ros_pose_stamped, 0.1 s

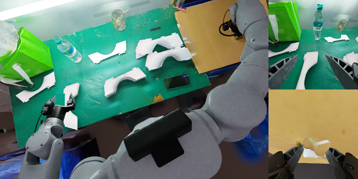R 270 -775 36, -11 -50 -86, 95 -29 5, 53. L 346 291 140, 77 -23 -60, -27 -96 2, 78. Camera 113 19 796, 15 -8 -98, -46 -89 0
right_pose: {position: {x: 0.2695, y: -0.7748, z: 0.0359}, orientation: {x: 0.780, y: 0.568, z: -0.196, w: 0.175}}
right_gripper: {position: 0.0529}
left_pose: {position: {x: 0.3460, y: 0.2911, z: 0.1405}, orientation: {x: 0.886, y: -0.120, z: 0.442, w: 0.070}}
left_gripper: {position: 0.0784}

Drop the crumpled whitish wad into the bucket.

right_pose: {position: {x: 0.2642, y: -0.7682, z: 0.0531}, orientation: {x: 0.779, y: 0.570, z: -0.195, w: 0.174}}
right_gripper: {position: 0.0123}
